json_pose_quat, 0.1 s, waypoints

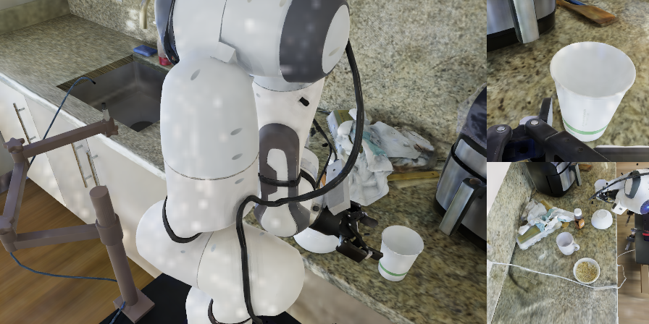R 385 -111 105, 49 -76 -44, -84 -54 0, 89. Camera -265 -279 816, 59 51 -63, 65 -76 0
{"arm": {"position": [0.385, -0.111, 0.105], "rotation": [0.254, 0.744, -0.406, 0.466], "gripper": 0.089}}

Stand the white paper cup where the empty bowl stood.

{"arm": {"position": [0.417, -0.151, 0.069], "rotation": [0.257, 0.742, -0.412, 0.462]}}
